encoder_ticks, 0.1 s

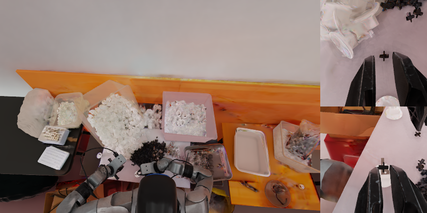R joints -40 -26 65 -18 23 29 35, 125 104 45, -25 81 -52, 96 29 -2, 9. L joints 41 86 15 -39 -52 37 -16, 159 211 25, 33 -32 -89, -70 -72 0, 15. Camera 50 12 1004, 45 0 -89, 5 -100 2
1595,1756,2786,1841,2304,2381,2442,9,2511,3022,2223,1600,1452,2465,1870,15

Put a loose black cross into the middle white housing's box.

1592,1785,2801,1893,2287,2362,2441,4,2465,3013,2125,1625,1481,2431,1885,16
